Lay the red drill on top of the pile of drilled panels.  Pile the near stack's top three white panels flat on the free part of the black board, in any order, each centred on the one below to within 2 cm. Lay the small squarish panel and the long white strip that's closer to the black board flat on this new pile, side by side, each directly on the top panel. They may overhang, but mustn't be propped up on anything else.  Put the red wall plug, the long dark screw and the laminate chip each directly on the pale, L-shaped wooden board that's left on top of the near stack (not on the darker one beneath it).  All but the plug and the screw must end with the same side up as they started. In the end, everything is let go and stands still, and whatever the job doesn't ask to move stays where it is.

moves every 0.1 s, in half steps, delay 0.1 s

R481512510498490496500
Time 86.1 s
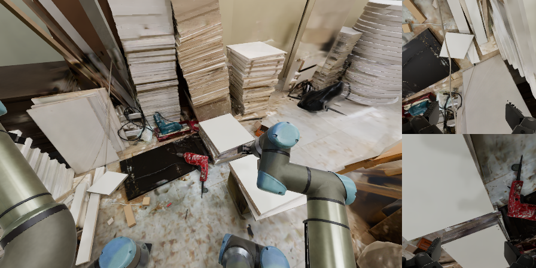C545 R562645360503588547400500507088 L330609344504589545400502506088

R464522521495480493500
R441536535491466489500
R434540540491462487500
R426544546491458485500
R426544544491458485500
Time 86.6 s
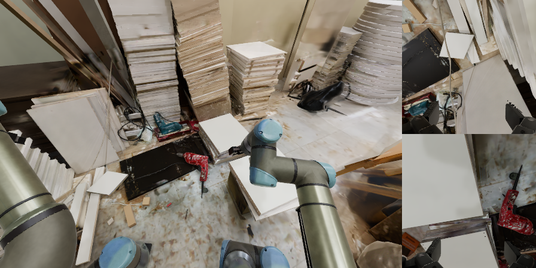C545 R551652366500590543401507486088 L330609344504589545400502506088

R426544544489458487500
R428542544491460487500
R428542546491460487500
R428542544491458485500
R426544544489458485500
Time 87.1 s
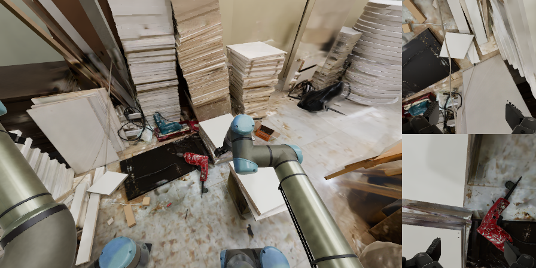C545 R534662376497594535413514454088 L330609344504589545400502506088

R428544544491458485500
R426544546491460487500
R428544544491458487500
R426544544489460487500
R428544544489458485500
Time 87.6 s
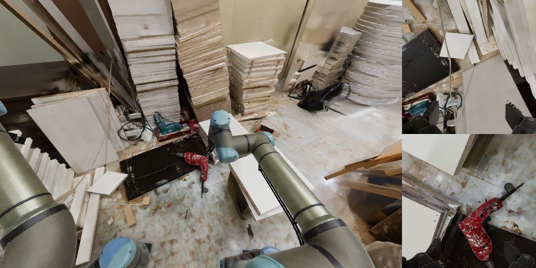C545 R517673386497596526435518426088 L330609344504589545400502506088

R427552548489458485500
R429560550491458485500
R431578556491460487500
R434588560491462487500
R450602562493470489500
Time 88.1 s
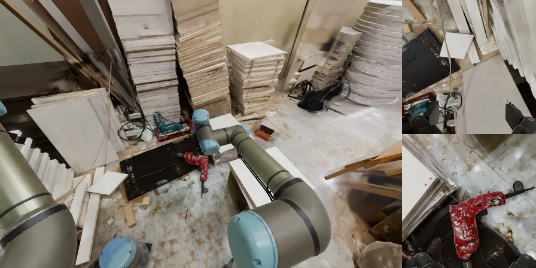C545 R501687397501598518465517408088 L330609344504589545400502506088

R463606559495478492500
R481610555498488496500
R489608551498492498500
R499586538
R502566528
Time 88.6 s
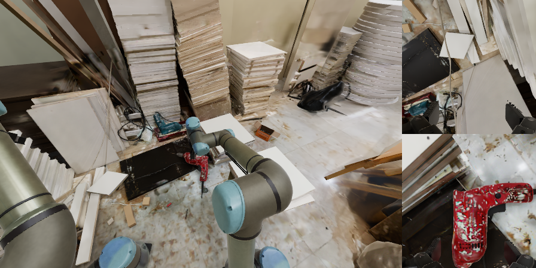C545 R495711410503599515479516404088 L330609344504589545400502506088

R501530516
R501514508
hold
hold
R500524502
R500548502500502500500
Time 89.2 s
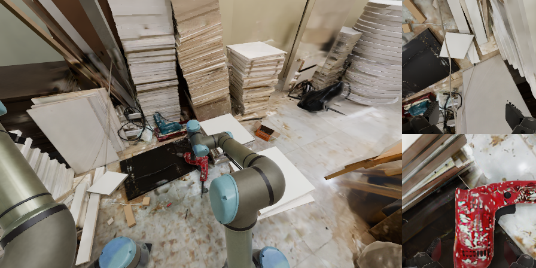C545 R495717413503599515479515404088 L330609344504589545400502506088

R500568502500504500500
R500570502
R502564504
R501554506
R503548508
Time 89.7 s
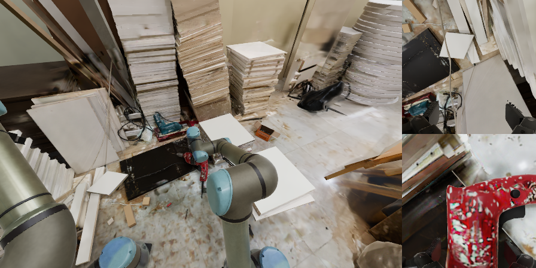C545 R495731413504599515477515404088 L330609344504589545400502506088

R503548506
R503546506
R503544506
R502526504500502500460
R502512500500502500460
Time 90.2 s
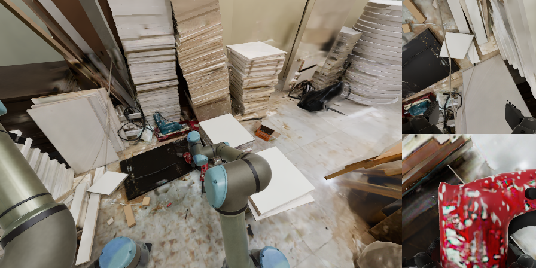C545 R495741415504599515477515404088 L330609344504589545400502506088

R500500500500500500460
R500500500500500500460
R500500500500500500460
R500500500500500500460
R498484498
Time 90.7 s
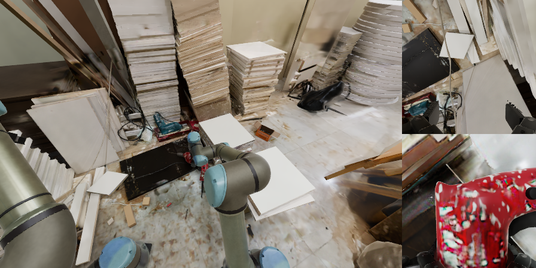C545 R495741415504599515476515404084 L330609344504589545400502506088

R496466498
R492442497
R488428501
R488424499
R488424499
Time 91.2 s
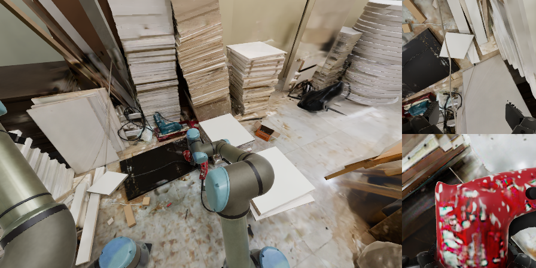C545 R494733414504599514477515404084 L330609344504589545400502506088

R492436501
R492446501
R496470502
R496480502
R500492502
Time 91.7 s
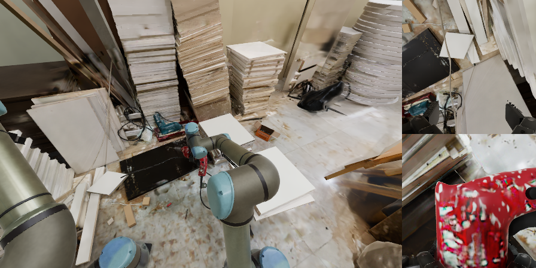C545 R493722413504599514477515404084 L330609344504589545400502506088

R500492502
R500492502
R500494504
R500494502
R500496502
hold
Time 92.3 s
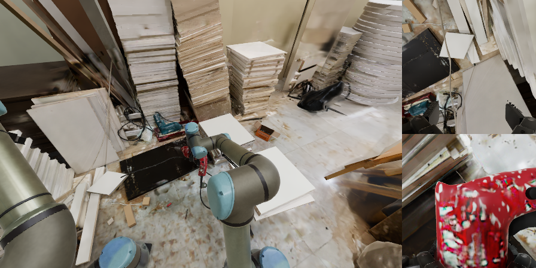C545 R493722414504599515477515404084 L330609344504589545400502506088

hold
hold
R500478502
R500454500
R500416500
R500396500
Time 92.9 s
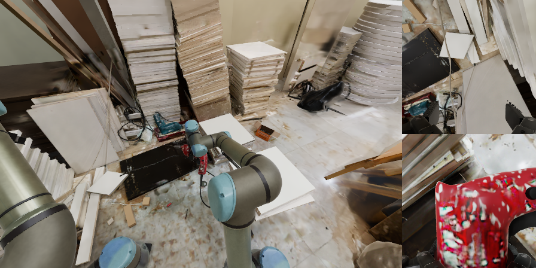C545 R493716414504599515477515404084 L330609344504589545400502506088

R504380504
R509380507500502500490
R542404530498510502490
R568430548496516504490
R592470566494522503490
